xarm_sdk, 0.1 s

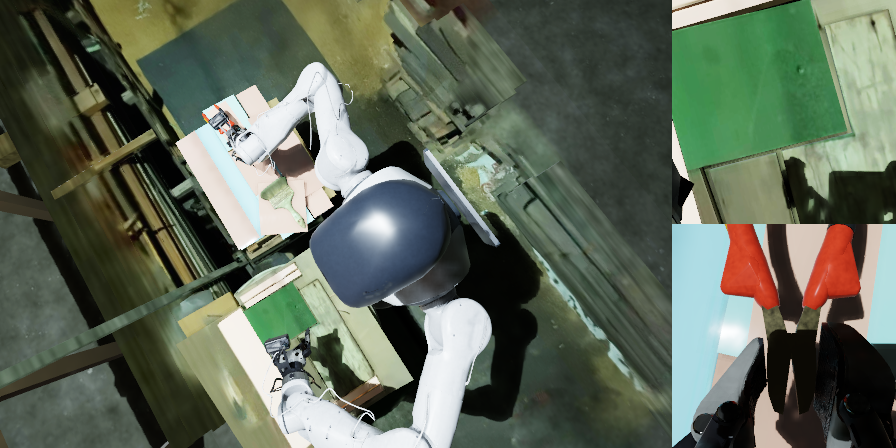R 208 -705 100, 15 -74 -65, -98 -20 0, 26. L 403 68 225, -18 -69 -70, -97 26 0, 112. Camera 175 -4 1297, -9 -14 -99, -84 55 0
right.set_servo_cartesian([208.3, -705.0, 99.9, -179.8, -49.1, -78.9])
right.set_gripper_position(182)
left.set_servo_cartesian([403.2, 68.5, 225.0, -179.7, -45.4, -105.2])
left.set_gripper_position(792)

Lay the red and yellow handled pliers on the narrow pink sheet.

right.set_servo_cartesian([207.3, -713.9, 99.1, -180.3, -50.0, -80.4])
right.set_gripper_position(0)
left.set_servo_cartesian([400.7, 70.3, 222.0, -180.3, -45.1, -104.9])
left.set_gripper_position(794)
